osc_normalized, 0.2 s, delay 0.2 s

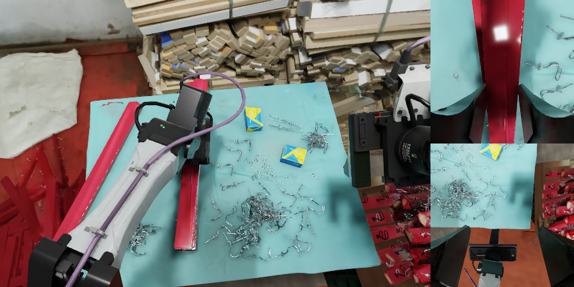R 276 -270 308, 48 0 -88, 1 -100 0, 87. L 409 27 76, 40 -10 -91, -17 -98 3, 39. Camera 148 -5 764, 38 -3 -92, -10 -99 -1

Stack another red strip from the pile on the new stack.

[0.000, 0.000, 0.000, 0.000, 0.000, 0.000, -1.00, -0.003, -0.003, 0.000, -0.004, 0.006, 0.001, 0.39]
